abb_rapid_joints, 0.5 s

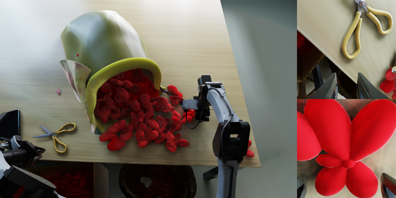R joints 3 143 122 -70 0 -86, 477 -204 17, -1 0 -100, 100 -2 -1, 90. L joints 63 114 89 -70 25 8, 228 515 100, 35 -26 -90, 75 -51 43, 27. Camera 61 53 916, 48 1 -88, 3 -100 1
T_ROB_R: MoveAbsJ [2.8,142.9,121.8,-69.6,-0.1,-85.9], vmax, fine, tool0;
T_ROB_R: g_MoveTo 89.9;
T_ROB_L: MoveAbsJ [62.5,114.1,89.4,-69.8,25.2,8.0], vmax, fine, tool0;
T_ROB_L: g_MoveTo 26.7;

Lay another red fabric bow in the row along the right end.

T_ROB_R: MoveAbsJ [2.7,143.4,122.9,-70.2,-0.1,-86.1], vmax, fine, tool0;
T_ROB_R: g_MoveTo 77.2;
